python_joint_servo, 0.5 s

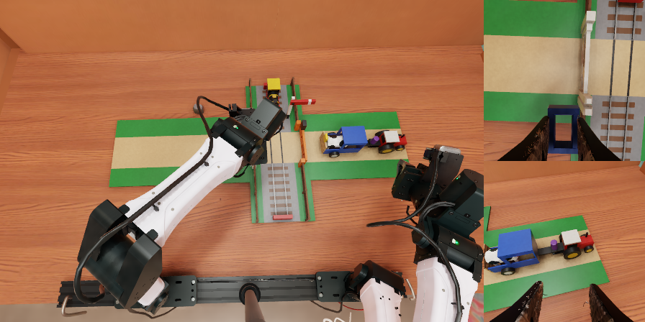R joints -30 45 33 -25 -13 -9, 258 -356 183, 79 -20 -58, -25 -97 0, 37. L joints -40 103 83 -54 -13 -40, 328 24 127, 35 0 -94, 3 -100 1, 25. Camera 61 35 795, 34 -1 -94, -3 -100 0
right.servo_j([-0.520, 0.785, 0.574, -0.440, -0.232, -0.163])
right.gripper.move(0.037)
left.servo_j([-0.704, 1.806, 1.447, -0.937, -0.229, -0.703])
left.gripper.move(0.025)

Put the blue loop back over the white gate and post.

left.servo_j([-0.732, 1.902, 1.575, -0.972, -0.212, -0.709])
left.gripper.move(0.015)
